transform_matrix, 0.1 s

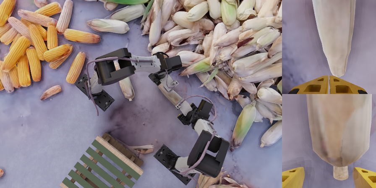R 243 -151 32, 8 31 -95, 99 -10 5, 55. L 281 62 80, -4 -19 -98, -99 12 1, 0. Camera 78 4 1186, 7 8 -99, 66 -75 -1
right matrix: 0.077 0.994 0.081 0.243 0.944 -0.098 0.314 -0.151 0.320 0.052 -0.946 0.032; gripper: 0.055
left matrix: -0.117 -0.993 -0.035 0.281 -0.974 0.121 -0.192 0.062 0.194 0.012 -0.981 0.080; gripper: 0.000

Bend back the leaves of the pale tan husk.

right matrix: 0.075 0.997 0.002 0.253 0.933 -0.070 0.353 -0.140 0.352 -0.025 -0.936 0.033; gripper: 0.056
left matrix: -0.117 -0.992 -0.037 0.281 -0.974 0.122 -0.192 0.062 0.195 0.013 -0.981 0.080
